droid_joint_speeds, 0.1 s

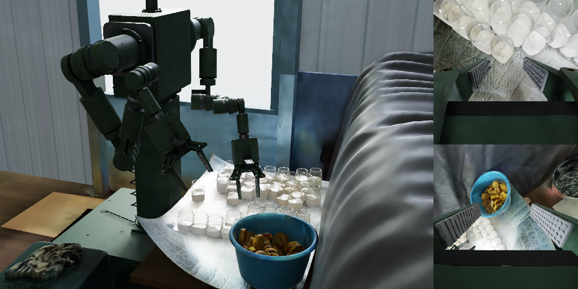R joints 111 -106 76 141 -23 -128 -145, 346 -419 323, 56 2 -83, -51 -78 -36, 85. L joints -96 -108 151 -84 5 80 -7, 380 -12 97, 21 -32 -92, -82 -57 1, 62. Camera 860 -1675 931, -32 88 -34, 94 34 0

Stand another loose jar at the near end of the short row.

[0.00, 0.00, 0.00, 0.00, 0.00, 0.00, 0.00, 0.00, -0.17, 0.50, 0.02, -0.33, -0.80, -0.05, 0.85, 0.26]
